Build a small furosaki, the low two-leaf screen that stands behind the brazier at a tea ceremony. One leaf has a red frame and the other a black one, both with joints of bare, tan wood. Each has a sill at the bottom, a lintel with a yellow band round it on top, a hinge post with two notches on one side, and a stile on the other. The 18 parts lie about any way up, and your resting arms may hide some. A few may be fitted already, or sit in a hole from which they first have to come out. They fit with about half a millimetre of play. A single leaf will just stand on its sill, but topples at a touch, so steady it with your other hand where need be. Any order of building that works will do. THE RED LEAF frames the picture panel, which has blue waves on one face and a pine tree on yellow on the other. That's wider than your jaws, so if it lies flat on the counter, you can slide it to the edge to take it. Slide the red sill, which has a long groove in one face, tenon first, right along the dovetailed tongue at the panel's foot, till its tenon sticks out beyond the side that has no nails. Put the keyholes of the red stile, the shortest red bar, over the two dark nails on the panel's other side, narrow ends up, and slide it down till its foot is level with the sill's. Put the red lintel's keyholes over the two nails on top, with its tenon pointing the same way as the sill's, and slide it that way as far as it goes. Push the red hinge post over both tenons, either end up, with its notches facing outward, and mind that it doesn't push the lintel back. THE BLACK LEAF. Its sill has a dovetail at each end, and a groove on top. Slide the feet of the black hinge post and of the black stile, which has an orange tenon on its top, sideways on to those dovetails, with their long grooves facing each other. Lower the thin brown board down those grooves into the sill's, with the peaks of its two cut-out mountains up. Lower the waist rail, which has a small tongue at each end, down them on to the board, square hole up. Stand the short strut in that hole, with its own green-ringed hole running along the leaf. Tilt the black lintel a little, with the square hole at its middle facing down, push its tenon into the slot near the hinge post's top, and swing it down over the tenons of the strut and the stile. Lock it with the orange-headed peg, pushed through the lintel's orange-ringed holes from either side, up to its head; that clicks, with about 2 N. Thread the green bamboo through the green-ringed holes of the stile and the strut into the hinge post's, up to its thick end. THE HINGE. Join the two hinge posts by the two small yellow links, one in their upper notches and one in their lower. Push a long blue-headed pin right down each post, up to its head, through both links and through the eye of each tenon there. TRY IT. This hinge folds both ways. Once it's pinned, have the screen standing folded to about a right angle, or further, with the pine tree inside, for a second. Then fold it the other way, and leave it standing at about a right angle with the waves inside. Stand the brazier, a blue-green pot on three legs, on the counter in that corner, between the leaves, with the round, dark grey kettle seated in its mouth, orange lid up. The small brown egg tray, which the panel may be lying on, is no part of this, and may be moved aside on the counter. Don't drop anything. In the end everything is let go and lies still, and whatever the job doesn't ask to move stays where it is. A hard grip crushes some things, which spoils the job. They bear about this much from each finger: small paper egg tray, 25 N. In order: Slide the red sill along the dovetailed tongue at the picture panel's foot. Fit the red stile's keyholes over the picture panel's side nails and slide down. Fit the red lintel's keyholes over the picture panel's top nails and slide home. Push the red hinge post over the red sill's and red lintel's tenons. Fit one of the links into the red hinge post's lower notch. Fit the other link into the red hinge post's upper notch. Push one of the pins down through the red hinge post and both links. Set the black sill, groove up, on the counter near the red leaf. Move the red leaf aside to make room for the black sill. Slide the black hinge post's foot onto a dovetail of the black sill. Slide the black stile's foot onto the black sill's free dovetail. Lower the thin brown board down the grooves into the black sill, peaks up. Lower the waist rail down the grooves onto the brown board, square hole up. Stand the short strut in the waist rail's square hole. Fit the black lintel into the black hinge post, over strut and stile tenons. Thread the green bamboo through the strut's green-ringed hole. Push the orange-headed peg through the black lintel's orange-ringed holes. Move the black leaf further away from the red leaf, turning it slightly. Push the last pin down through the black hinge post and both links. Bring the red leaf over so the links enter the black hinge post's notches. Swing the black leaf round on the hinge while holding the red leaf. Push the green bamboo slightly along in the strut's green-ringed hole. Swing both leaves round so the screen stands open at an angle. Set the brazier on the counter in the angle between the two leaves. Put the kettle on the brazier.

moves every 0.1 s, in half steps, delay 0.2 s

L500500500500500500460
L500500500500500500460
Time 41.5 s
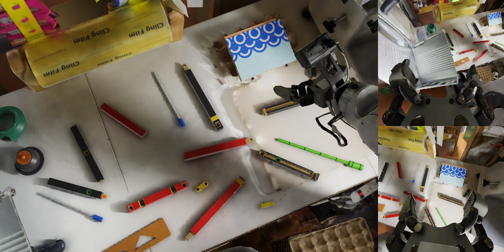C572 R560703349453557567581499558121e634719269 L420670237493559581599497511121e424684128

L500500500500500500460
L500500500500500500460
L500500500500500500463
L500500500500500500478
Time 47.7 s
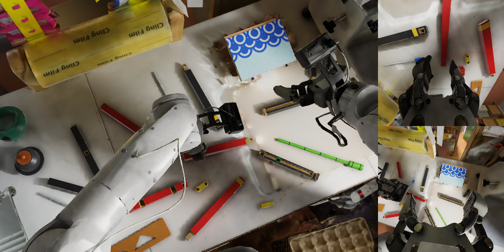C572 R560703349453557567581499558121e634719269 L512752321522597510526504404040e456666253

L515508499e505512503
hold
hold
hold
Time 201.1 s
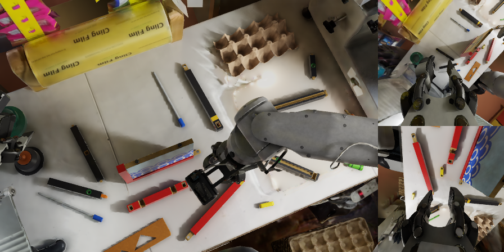C572 R520742300473596488442494581039e611665289 L424691313529576558589501454028e415641199

R506512444519480471500
R506526456513484478500
R503534470509488486500
R505536479506492489500
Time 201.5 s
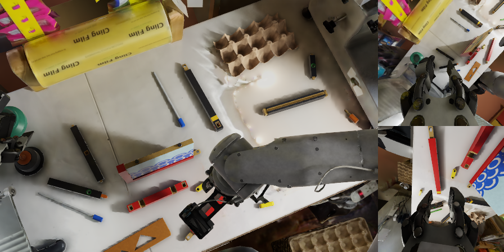C572 R521744290493600498432497573039e600657289 L424691313529576558589501454028e415641199

R503532486504496493500
R503528495
R503524497
R503520497
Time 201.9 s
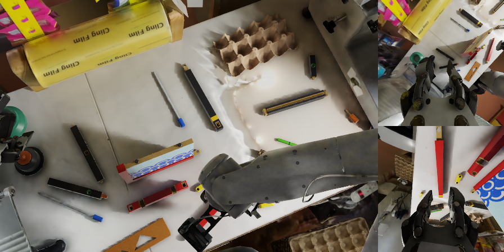C572 R521750286499600502428498570039e594656291 L424691313529576558589501454028e415641199

R503518497
R500518498
R501518496
R500516498
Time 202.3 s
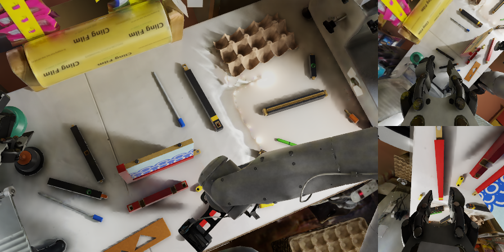C572 R521754286499600502428498570039e593657292 L424691313529576558589501454028e415641199

R502510498
R502506498
hold
hold
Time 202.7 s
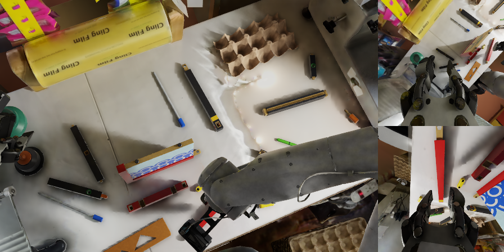C572 R522756286499600502428498570039e592659293 L424691313529576558589501454028e415641199

hold
R500518498
R500532498
R503534497
R503526497
R500516498
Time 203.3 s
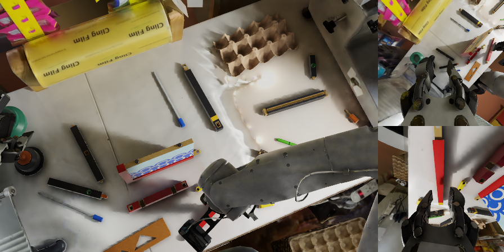C572 R521760286499600502429498570039e591660294 L424691313529576558589501454028e415641199

R500514498
R500514500
R500514500
R500514500
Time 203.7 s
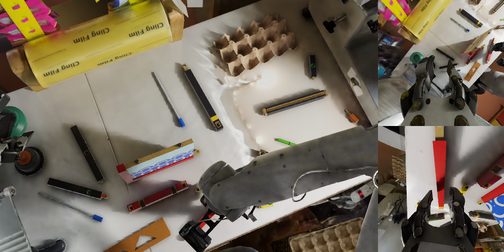C572 R522763286499600502428498570039e590662295 L424691313529576558589501454028e415641199

R500514500
R500514500
R500508500500500500467
R500504500500500500467
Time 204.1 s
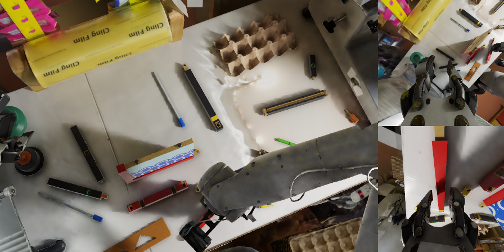C572 R522766286499600502428498570039e589663296 L424691313529576558589501454028e415641199

R500500500500500500479
R500500500500500500489
R500500500500500500489
R500500500500500500489
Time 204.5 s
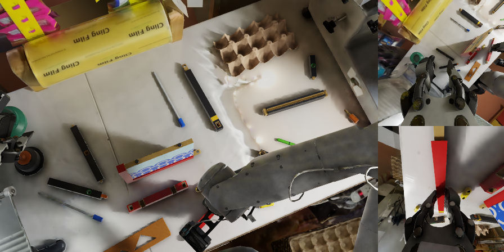C572 R522766286499600502428498570019e589664296 L424691313529576558589501454028e415641199

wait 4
R500470500
R500440500
R497452505
R497480505
R500496500
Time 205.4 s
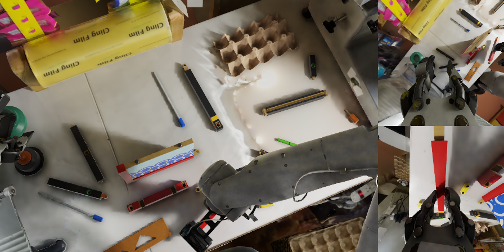C572 R522761285500600501429500570019e590661294 L424691313529576558589501454028e415641199

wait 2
R496496507502500502490e504498499
R487486520506500511490e516496493
R476474536512498521490e534490487
R466458550516498530490e547488480
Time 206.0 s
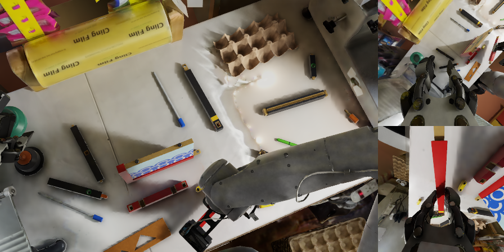C572 R521758287497600503428496570019e592659293 L424691313529576558589501454028e415641199

R460442559519496537490e559488472
R458424562521492544490e569488466
R458410558523488546490e576492461
R465400550525484544490e577500458
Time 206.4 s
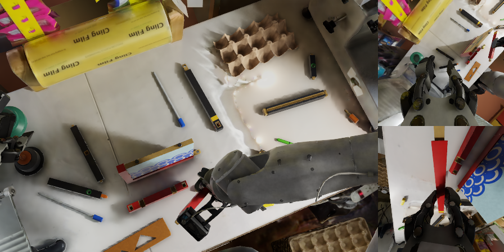C572 R513749297474596514429472565019e601658289 L424691313529576558589501454028e415641199

R469394538527482543490e575506457
R476394525526480541490e571512458
R483400513525478536490e564518461
R489410504522480529490e555520465
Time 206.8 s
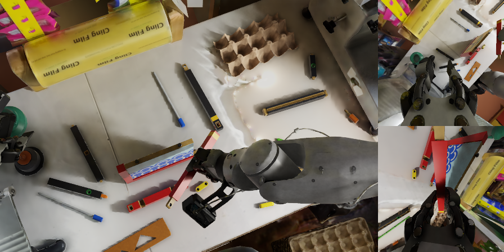C572 R506729305443579524435439547019e616658281 L424691313529576558589501454028e415641199

R493426496520482523490e543520471
R497446493515486518490e531516478
R499468496508492510490e519510486
R500488500e508506493
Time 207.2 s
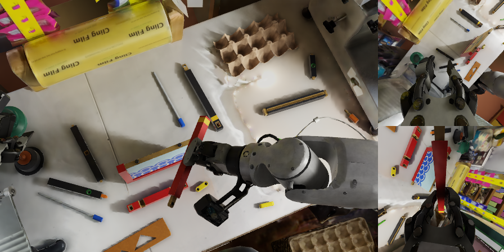C572 R503712305426562525443422527019e626661275 L424691313529576558589501454028e415641199

hold
hold
hold
hold
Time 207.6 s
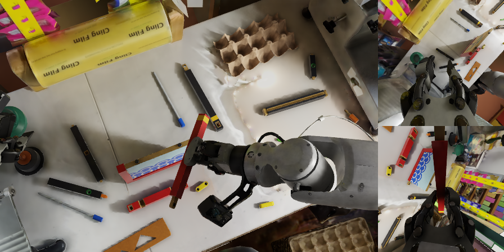C572 R503710305424560525445420523019e627662274 L424691313529576558589501454028e415641199

R498496502502500502490e500500500
R486486509505496505490e493494503
R473474521510492508490e482484506
R459462530514488509490e471474512
R448454532520484511490e460466514
R434446529526476512490e451462516
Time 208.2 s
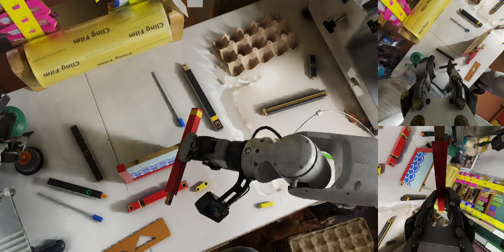C572 R499706308420554524448416516019e625660274 L424691313529576558589501454028e415641199

R428446519530468511490e441460518
R423450508535460508490e433458518
R420460491538452502490e422458518
R422476473542444497490e414462518
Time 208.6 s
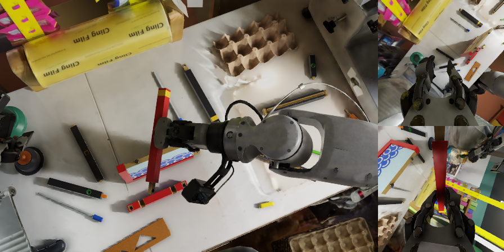C572 R486694312411542516456411489019e615653277 L424691313529576558589501454028e415641199

R429496458545438489490e406466516
R443522451547432482490e403470513
R460544448549430474490e398476508
R479564456548430468490e398484506
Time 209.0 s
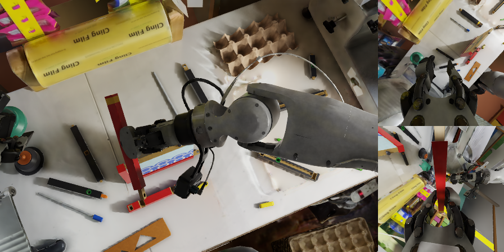C572 R471690304411544489468423445019e599646281 L424691313529576558589501454028e415641199

R495574466547430461490e397490502
R512580484549434455490e400496498
R524578503549438453490e405500493
R531568519547444453490e412506491
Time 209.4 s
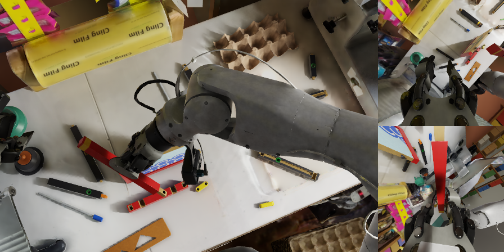C572 R470703296438572469492455411018e579642281 L424691313529576558589501454028e415641199

R533554534543450454490e418508490
R530538541540456460490e427510488
R525526546536466465490e439512489
R520514541529474470490e451510489
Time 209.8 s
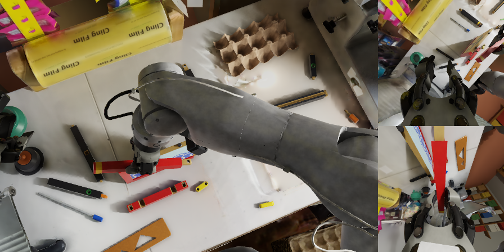C572 R477715301478595480520485403018e563643280 L424691313529576558589501454028e415641199

R510506529521480478490e463510492
R502502517513488488490e477506495
R499502504503496495490e490502498
hold
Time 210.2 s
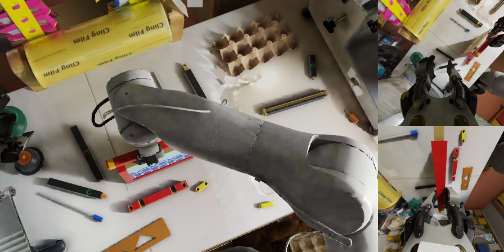C572 R482718309499600497535498406018e554645278 L424691313529576558589501454028e415641199

hold
hold
hold
R500516502e501504504
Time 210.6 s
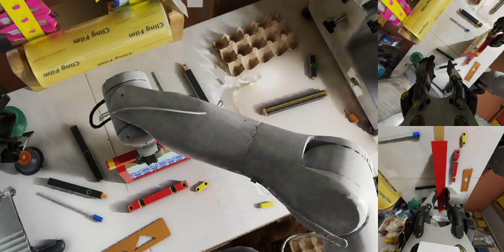C572 R481718309501600498536498407018e553645278 L424691313529576558589501454028e415641199

R500544502e501512513
R502552498e503514515
R503532497e504508509
R502508498
hold
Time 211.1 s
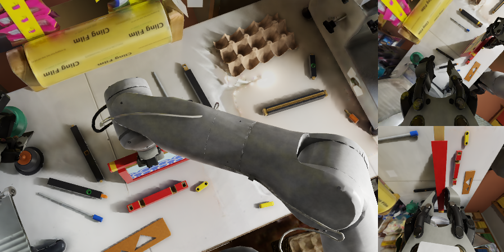C572 R481725309501600498537498407018e552647280 L424691313529576558589501454028e415641199

hold
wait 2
R498504500502500502490
R498510500
R500512498
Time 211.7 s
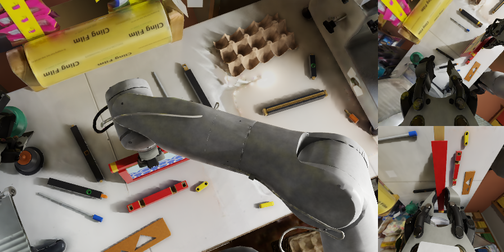C572 R481726309500600498536498407018e553648280 L424691313529576558589501454028e415641199

R500514500
R500512500
R502508498
R502504498
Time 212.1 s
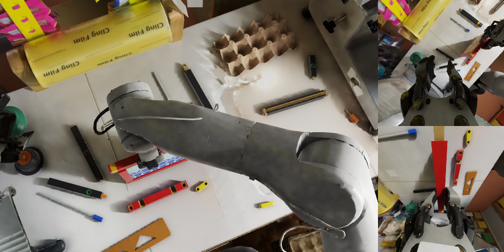C572 R481728309499600499536499407018e553648280 L424691313529576558589501454028e415641199

hold
hold
hold
hold
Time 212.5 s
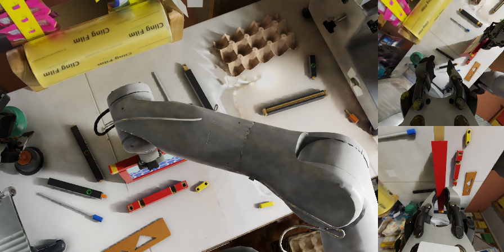C572 R481728309500600498536499407018e553648280 L424691313529576558589501454028e415641199

hold
R500506500
R500512500
R500516498
R500516498
R500510498
hold
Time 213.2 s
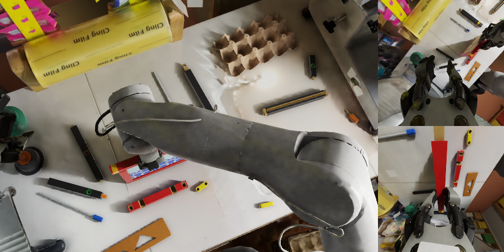C572 R481730309500600499536499407018e553648281 L424691313529576558589501454028e415641199

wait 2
R504502501
R510502502
R514502503
R517502506
R517502508
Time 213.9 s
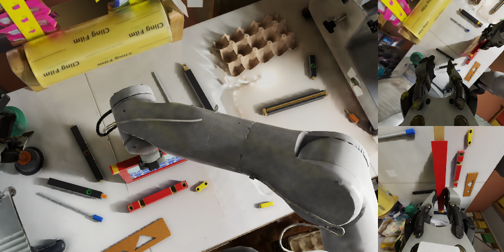C572 R482731309499600499536499407018e553648281 L424691313529576558589501454028e415641199

R517502508
R511502505
R508502502
R506502501
